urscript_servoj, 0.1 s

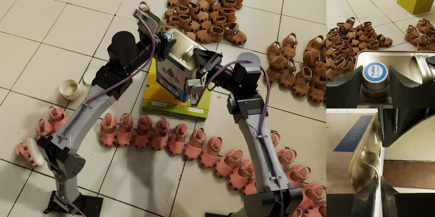R joints 15 103 102 -9 -45 -93, 502 -81 384, 50 86 -13, 14 7 99, 6. L joints -26 117 123 -6 10 -1, 544 11 395, 81 -58 -1, -58 -81 1, 39. Camera 58 -35 965, 38 5 -92, 13 -99 0
servoj([0.2531, 1.7999, 1.7729, -0.1563, -0.7792, -1.6212]) # right
rq_move(238) # right
servoj([-0.4505, 2.0469, 2.1418, -0.1023, 0.1699, -0.0135]) # left
rq_move(141) # left

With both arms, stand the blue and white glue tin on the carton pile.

servoj([0.2187, 1.8951, 1.9256, -0.1496, -0.8478, -1.6582]) # right
rq_move(255) # right
servoj([-0.4240, 2.1540, 2.3451, -0.1119, 0.2386, -0.0399]) # left
rq_move(255) # left
